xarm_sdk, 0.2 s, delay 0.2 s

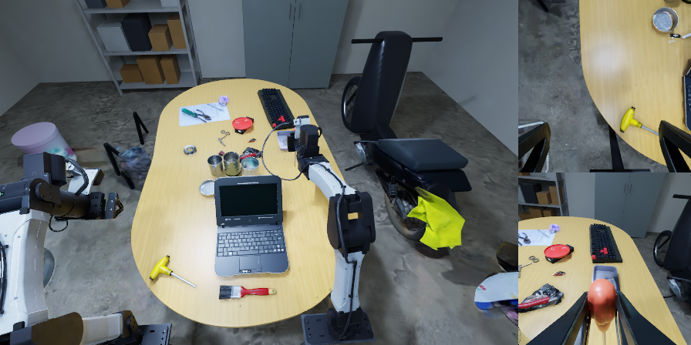R 625 -255 277, 97 2 -23, 4 -100 8, 25. L 274 358 318, 48 1 -88, 0 -100 -1, 98. Camera -110 -66 873, 67 -3 -75, -5 -100 0
right.set_servo_cartesian([625.5, -254.8, 277.4, 159.5, -76.1, 22.1])
right.set_gripper_position(220)
left.set_servo_cartesian([274.2, 358.3, 318.2, -179.5, -28.5, 0.0])
left.set_gripper_position(849)

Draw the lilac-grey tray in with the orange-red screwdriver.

right.set_servo_cartesian([724.0, -269.9, 275.8, 4.6, -85.3, 177.8])
right.set_gripper_position(0)
left.set_gripper_position(850)
